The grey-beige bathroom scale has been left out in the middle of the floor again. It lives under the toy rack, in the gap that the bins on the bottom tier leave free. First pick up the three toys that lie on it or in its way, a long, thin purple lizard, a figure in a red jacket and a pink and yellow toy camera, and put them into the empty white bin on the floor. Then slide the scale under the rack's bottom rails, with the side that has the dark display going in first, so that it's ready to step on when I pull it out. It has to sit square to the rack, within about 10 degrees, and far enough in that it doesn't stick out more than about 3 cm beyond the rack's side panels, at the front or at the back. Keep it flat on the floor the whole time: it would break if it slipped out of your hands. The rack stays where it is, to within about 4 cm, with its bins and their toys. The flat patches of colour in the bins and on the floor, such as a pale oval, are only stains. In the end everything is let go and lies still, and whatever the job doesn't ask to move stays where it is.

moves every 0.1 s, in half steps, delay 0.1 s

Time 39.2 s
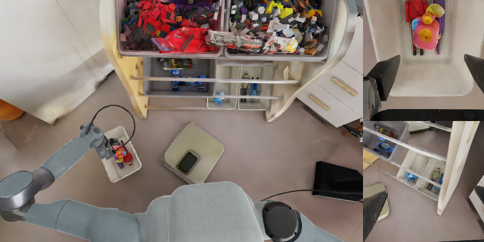C573 R652691311457559568584499554102e645675184 L406814302500600501412500452076e379677239

L502500496
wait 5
R502502500e500502500
R506510499e500504498
R511522495498502500500e498510498
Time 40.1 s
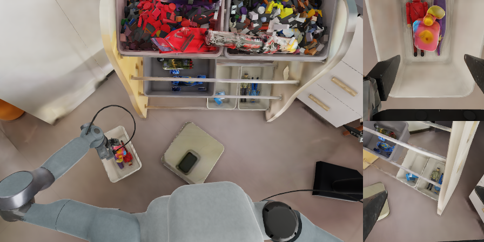C573 R653692311457559568584499554102e645675184 L407813302500600500412500452076e379677239

R517534494e497518496
R521544491498504502500e497524494
R524556489498506504500e495528493
R526568487498506504500e495534493
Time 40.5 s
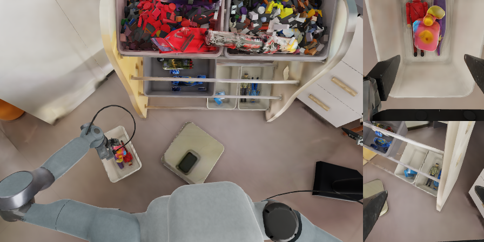C573 R656700309458560568585501553102e644679184 L407813302500600500412500452076e379677239

R524580487496504501500e495538495
R522588489496504503500e494542499
R516598488494502503500e494548501
R510612487494500503500e492552503
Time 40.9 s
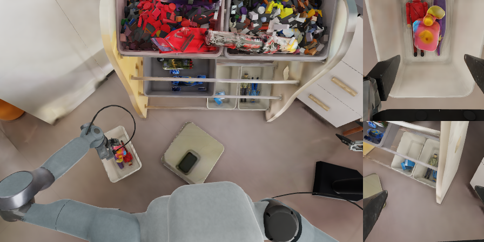C573 R660717307459562566586503551102e643687183 L407813302500600500412500452076e379677239

R495618491493498505500e491556505
R487628492493498507500e489560509
R472632498493496507500e488564513
R460638501491492507500e488566519
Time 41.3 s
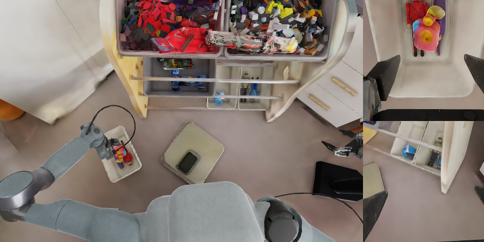C573 R659742305456564562585508552102e641699184 L407813302500600500412500452076e379677239

R441638504493488507500e488568527
R426640509493484507500e486568530
R412640513491480505500e485570538
R397632519493476505500e484568544
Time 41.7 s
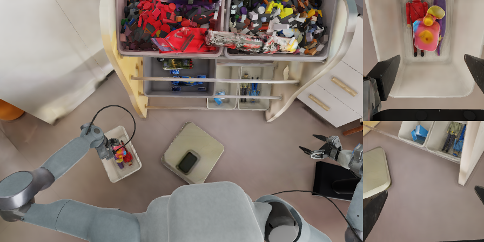C573 R646771306448567553579514559102e638712190 L407813302500600500412500452076e379677239

R380624523495474505500e482566548
R370620523496470503500e481564554
R360610524498466502500e480562562
R355598526500462502500e479556568
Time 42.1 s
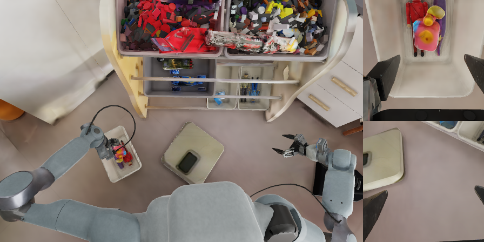C573 R622797309437568539565518574102e635725200 L407813302500600500412500452076e379677239

R352586525502460500500e480552574
R352576523502456498500e480546578
R352568519504454497500e477540582
R361558516507452493500e477534584
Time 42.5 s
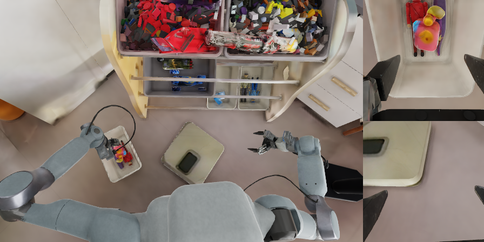C573 R592815314430569519540516590102e631736216 L407813302500600500412500452076e379677239

R369550513509452491500e477526584
R379542515511452491500e478520588
R394538510512450487500e478514590
R408534510512450485500e476508590
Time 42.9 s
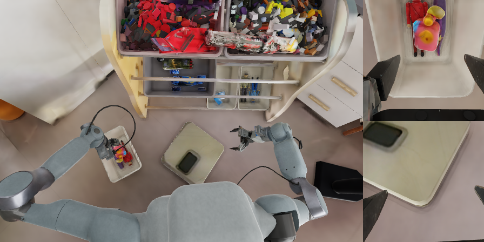C573 R567826316432573499507508599102e626741233 L407813302500600500412500452076e379677239

R420528512512452485500e476502588
R438526512514452484500e479494584
R454522514514454484500e480488580
R465518518514456482500e480486576
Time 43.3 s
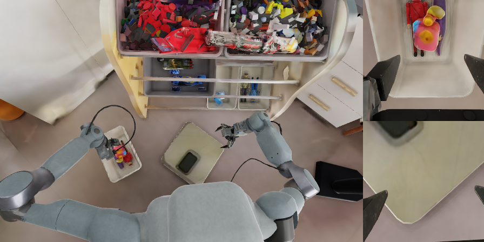C573 R553832318444582484472499596102e622741250 L407813302500600500412500452076e379677239

R477516519515458480500e481482572
R487512523514460482500e483478566
R499510524512462481500e484476562
R507508527512466481500e485476556
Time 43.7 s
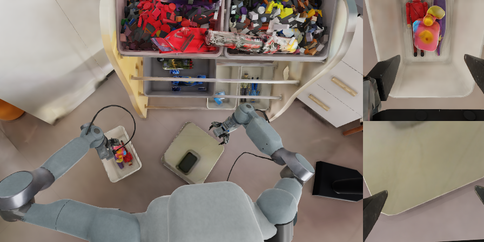C573 R549835322462590479444496583102e619737264 L407813302500600500412500452076e379677239

R509506527512470483500e486476549
R513504526510474485500e488478543
R515502524508478485500e489480537
R515500524508482487500e490482531
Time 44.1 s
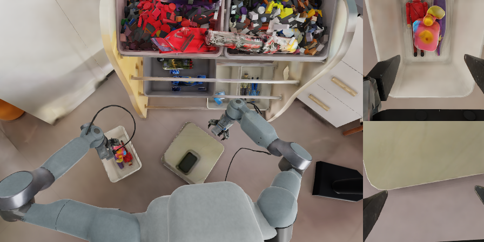C573 R552836328478595480428497569102e616732274 L407813302500600500412500452076e379677239

R512500518505484491500e493484523
R508500513505488493500e494488517
R505500509502494496500e497494510
Re498498504
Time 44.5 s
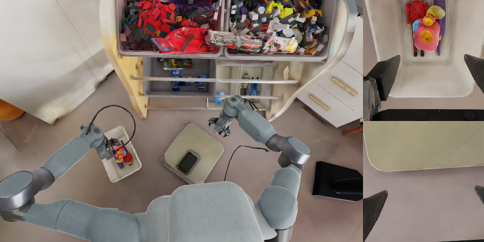C573 R554836331486597482421500562102e615730278 L407813302500600500412500452076e379677239

hold
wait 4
R498518500 L513502494500508500500
R498538498 L526504485502516500500
R499550494 L541506479504522499500
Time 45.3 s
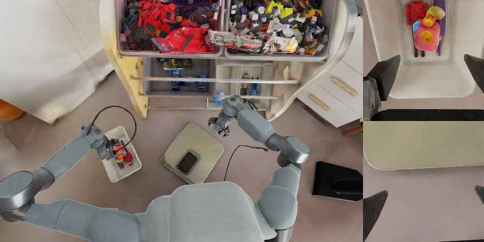C573 R553838332486597482421499561102e613730279 L408814301500600501410500456076e379677239

R503552492 L548508474504524499500
R501552494500500498493 L550508472504524499500
R503552494500500498493 L552506472504524499500
R501552492498500500493e477510507 L550506472504524499500
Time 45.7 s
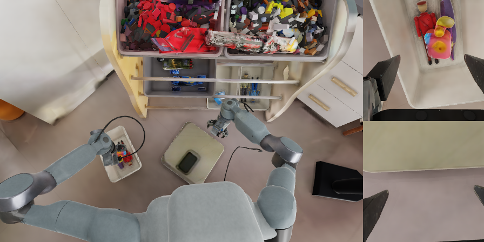C573 R553848331486598483421499561098e609733279 L417815296500600504404501472076e379678238

R503552494e475510509 L552506474504526499500
R504548497 L550508472504526499505
R504548499 L552508472504526499505
R498530488 L552506472502526498505
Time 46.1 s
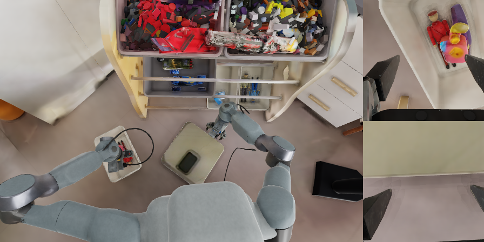C573 R552857331486597482420499561093e604735280 L425816292501600507401502488077e379678238

R493512477 L554506475502526498500
R493498479 L552506474504526499500
R498492482 L552508472504524497500
R502488484 L552508470504524497500
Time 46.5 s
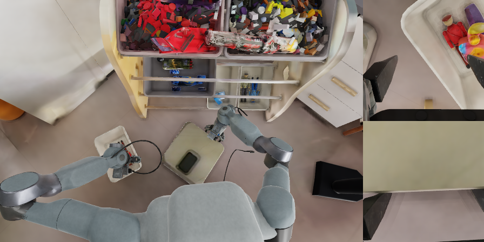C573 R551860327486597482421500561093e603737279 L436817287503599510400502509082e380679240

R498488482 L550506472504526499500
R497490477500502500500 L552506470502526498500
R495490473500504502500 L552506472504526499500
R496490467498504502500 L550506472504526499505
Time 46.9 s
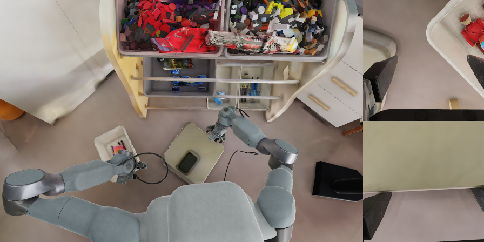C573 R552858326487598484422500562093e607736277 L445818282506599513404502527082e381681244

R496490465498506502500 L550508470504526499505
R495490461498506502500 L550506474504526499500
R495490457498506504500 L548506470502524498500
R494490451498508504500 L548510474504524499500
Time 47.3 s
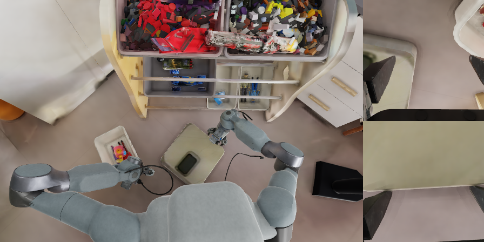C573 R554856322487598484425500566093e612735274 L454819277509599514410502543086e383683249

R494490453498508502500 L548514474504524499500e522516545
R493490445498508502500 L544520473502524498500e526520548
R493488443498510504500 L539526477502522500500
R491488442498510504500 L535534478502518500500
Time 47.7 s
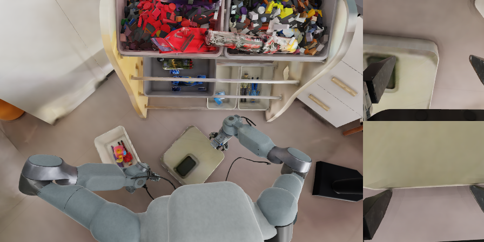C573 R555854314486598485430500571092e618735268 L463822273512598516419501558086e387686257

R489488442498510504500 L531538482504518499500
R486490438498510504500 L524544485502516498500
R486492434496510503500 L522546485500514500500
R496486451496504503500 L519544490502512500500
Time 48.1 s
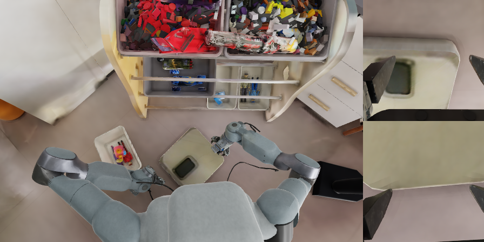C573 R556851306483598488437499578092e625733262 L471830268515598515428500569086e393694265

R505484476 L513540494502508498500
R519480511 L509534495502506500500
R509486511 L504520497
R505486507 L506514499
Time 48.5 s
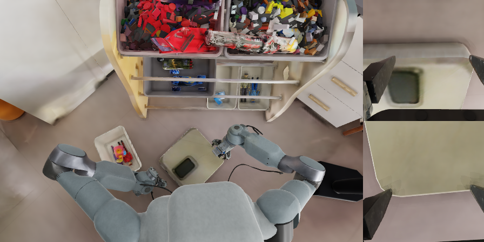C573 R557849302482597486438500578093e628731259 L473837266516597515432500573086e397700269

R504482502 L506516503502502498500
R505482507 L508516503
R503486504 L506514501500504500500
R501488504 L506512501
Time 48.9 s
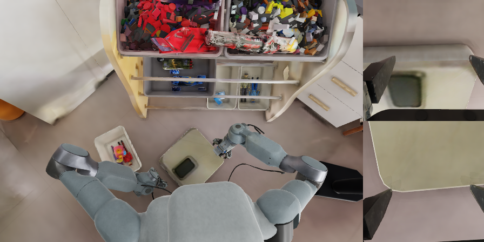C573 R557846302482597486438500578093e629730259 L474840266517597516433500574086e399702269

R503488504 L504512502
R503486504 L506512501500502498500
R503488504 L508510501
R501492504 L504506502
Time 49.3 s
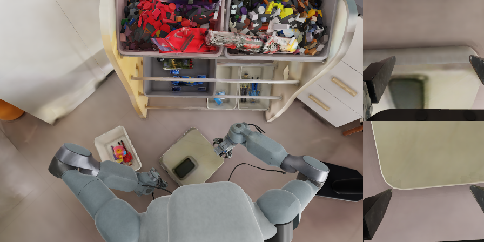C573 R558844302482597486438500578093e630729259 L475842266517597515434500575086e400703270

R502496502 L504502502
R504496502 L503502504
R504498502 L503502504
L503500504
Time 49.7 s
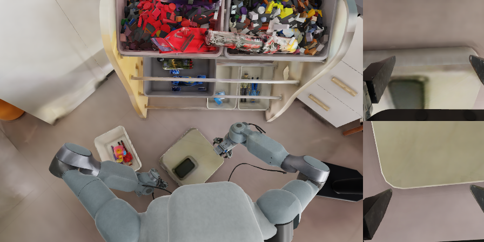C573 R558844303482597486438500578093e630729259 L475843265517597515434500575086e400704270

L504500502
hold
hold
hold
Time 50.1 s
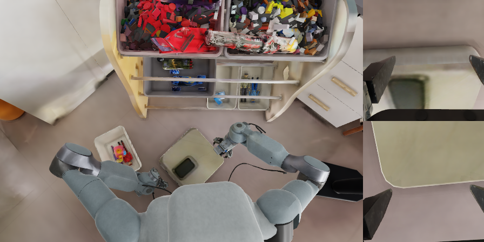C573 R558843303482597486438500578093e630728259 L475843266517597515434500575086e400704270

hold
L501518504
L503536508
L501546510502496502500
L499546510
L499546508500496500500
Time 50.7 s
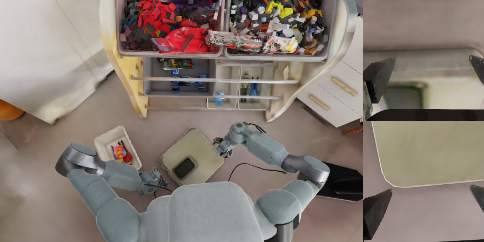C573 R558843303482597486438500578093e630728259 L476849267517597516433500575086e403709272

L498548512
L496548512500496502500
L498546512500494502500
L506528513
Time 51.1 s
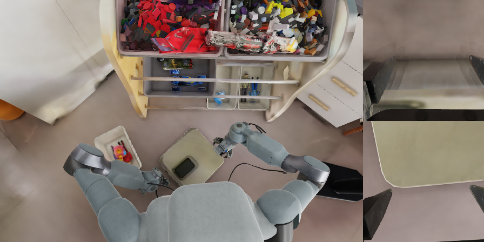C573 R558843303482597486438500578093e630728259 L477859270517597516432500573086e408715272

L512510516
L510496517
L504490515
L502486514
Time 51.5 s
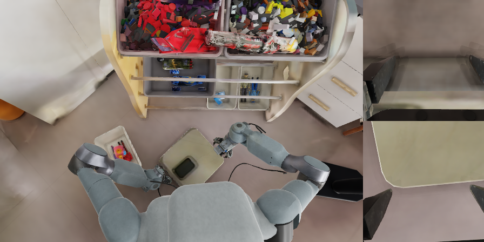C573 R558843303482597486438500578093e630728259 L479861272517597517431500572086e410717273

L505486511
L502486512
L504484517500502500500
L505484523500504498500
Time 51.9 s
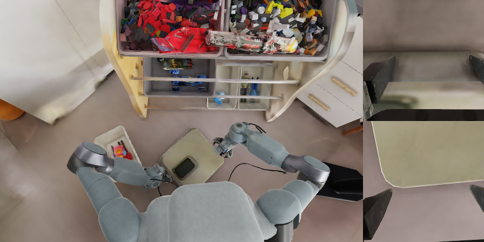C573 R558843303482597486438500578093e630728259 L479859274516597516431500573086e410715274

L507484527502504498500
L506482531504506499500
L508482533502506498500
L511482538502506498500
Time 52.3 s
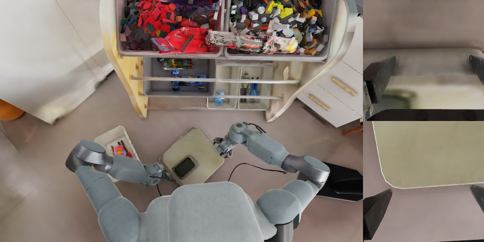C573 R558843303482597486438500578093e630728259 L479857277517598514434500575086e409712275

L511482540504506499500
L512482544504508499500
L512482544504508499500e513478524
L495484522504504499500
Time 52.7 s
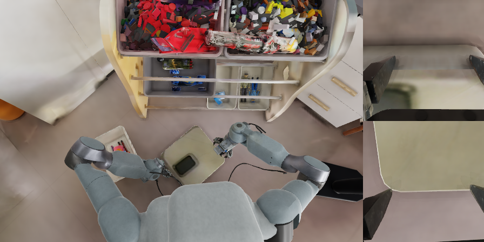C573 R558843303482597486438500578093e630728259 L479855281517598513437501577086e410709277

L475488493
L487510476
L505534464
L519542466
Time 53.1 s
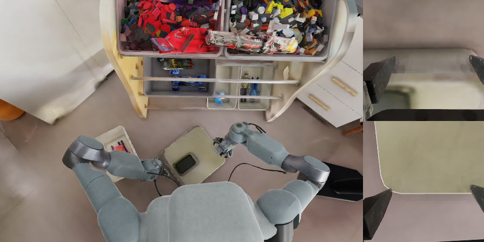C573 R558843303482597486438500578093e630728259 L478855281518597515438500578087e409708278

L516544470
L517526490
L517508508
L511496522
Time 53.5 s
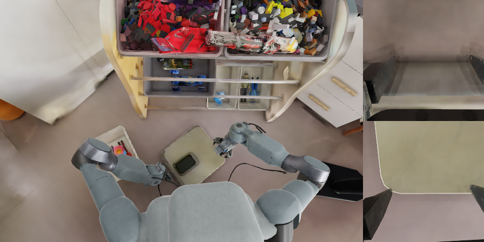C573 R558843303482597486438500578093e630728259 L482861276519597514438500579087e414715278

L504492519
L500492516
L504490517
L505488521500502500500
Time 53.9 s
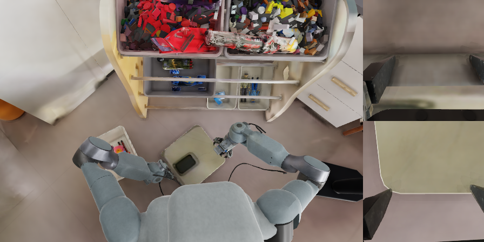C573 R558843303482597486438500578093e630728259 L483860279518597514438500579087e414714279

L505486527
L506486533502504498500
L507486537504506499500
L506484545504508499500
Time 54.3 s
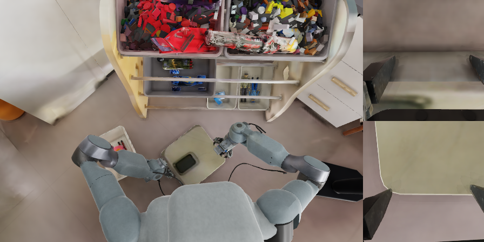C573 R558843303482597486438500578093e630728259 L482859281518598512440501580087e415712280

L508486545504508499500
L507486551506510499500
L507486551504510499500
L509484558504510499500
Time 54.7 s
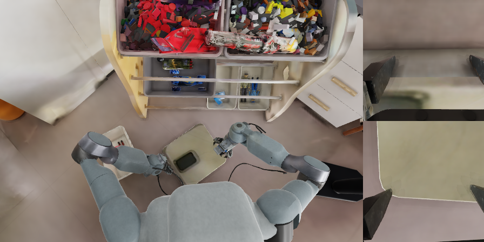C573 R558843303482597486438500578093e630728259 L483857286519598511445501584087e416709283

L509484558504510499500
L509486558504510501500
L511486558504510501500e523478525
L512486562506512499500
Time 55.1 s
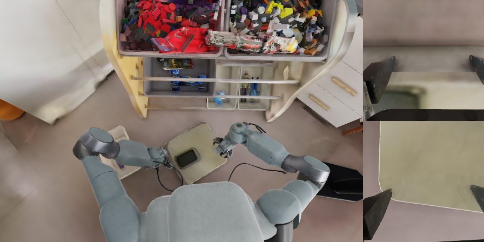C573 R558843303482597486438500578093e630728259 L483856293520598509451502587087e418706285

L512486560504510499500
L512486560504510499500
L514484560504510499500
L515484558504510499500
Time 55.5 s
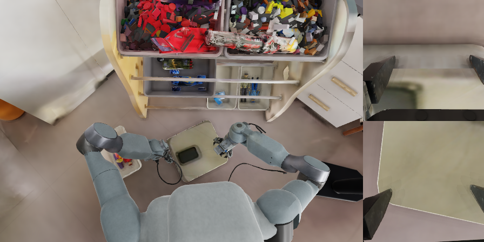C573 R558843303482597486438500578093e630728259 L485854302521598508459502591087e422702290

L513486552504508499500
L512488544504506499500
L497478526
L482466514506502499500
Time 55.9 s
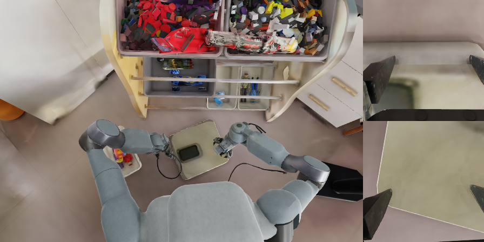C573 R558843303482597486438500578093e630728259 L486852308521597507463502593087e424700292

L483476504
L493496491
L499500494
L499500496
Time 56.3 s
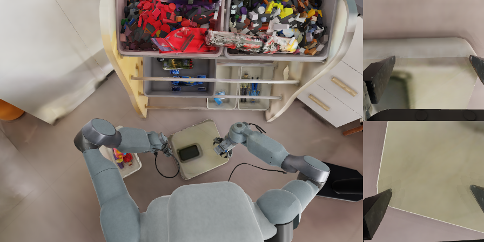C573 R558843303482597486438500578093e630728259 L484848310522597509464500593087e422697292

L497500496
hold
hold
hold
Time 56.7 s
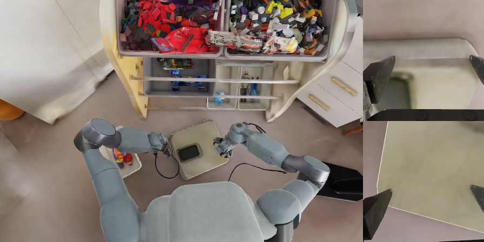C573 R558843303482597486438500578093e630728259 L484849310522597509464500593087e422697292

hold
R504496501500502500500 L487510488
R508492501500504500500 L475522477
R510490501500504500500 L487538464
R510492501500504500500 L505548464498498500500
